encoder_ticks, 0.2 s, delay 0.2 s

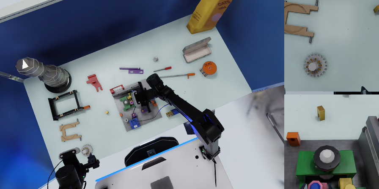R joints 19 122 75 -11 -53 -52, 397 -26 48, 5 86 -51, 100 -6 1, 21. L joints -9 56 61 -66 -4 -9, 230 272 194, 47 -1 -88, -2 -100 0, 79. Camera 284 -35 968, 14 -6 -99, -37 -93 0
2262,3431,2898,1928,1442,1452,21,1941,2687,2739,1302,1999,1948,79

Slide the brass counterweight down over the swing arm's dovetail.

2231,3409,2899,1865,1422,1405,21,1941,2687,2739,1302,1999,1948,79
